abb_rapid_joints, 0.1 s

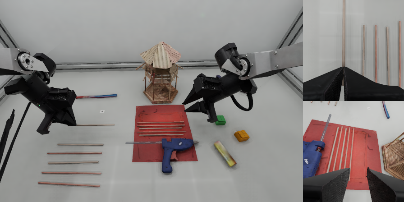R joints 10 109 66 -26 -35 -78, 374 -124 91, 17 61 -77, 97 1 23, 29. L joints 2 109 70 -52 15 93, 330 264 66, 0 -25 -97, -100 0 0, 3. Camera 37 -3 475, 69 0 -72, -1 -100 -1
T_ROB_R: MoveAbsJ [9.7,109.0,65.8,-26.2,-34.5,-77.8], vmax, fine, tool0;
T_ROB_R: g_MoveTo 28.9;
T_ROB_L: MoveAbsJ [2.1,108.5,70.0,-52.1,14.7,92.8], vmax, fine, tool0;
T_ROB_L: g_MoveTo 3.1;

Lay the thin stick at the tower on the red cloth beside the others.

T_ROB_R: MoveAbsJ [8.9,103.3,60.5,-18.6,-33.9,-79.3], vmax, fine, tool0;
T_ROB_R: g_MoveTo 29.6;
T_ROB_L: MoveAbsJ [-7.6,104.8,72.2,-47.8,13.7,83.4], vmax, fine, tool0;
T_ROB_L: g_MoveTo 0.0;
